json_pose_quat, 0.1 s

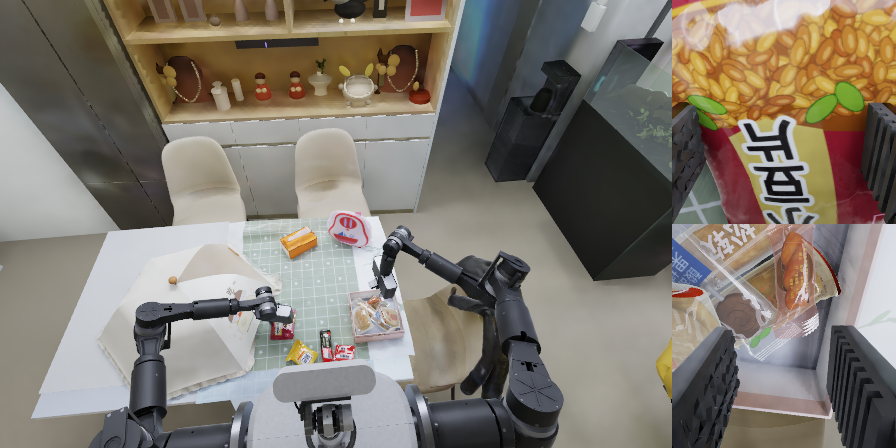R 539 -219 135, -1 5 -100, 98 18 0, 31. L 493 200 25, 5 -2 -100, -24 -97 1, 53. Camera -103 -16 1342, 64 -4 -77, -9 -100 -2
{"right": {"position": [0.539, -0.219, 0.135], "rotation": [0.018, -0.641, -0.767, -0.016], "gripper": 0.031}, "left": {"position": [0.493, 0.200, 0.025], "rotation": [0.009, 0.993, -0.119, 0.025], "gripper": 0.053}}

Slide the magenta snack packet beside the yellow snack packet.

{"right": {"position": [0.536, -0.219, 0.130], "rotation": [0.019, -0.642, -0.766, -0.018]}, "left": {"position": [0.481, 0.210, 0.024], "rotation": [0.009, 0.990, -0.136, 0.024], "gripper": 0.052}}
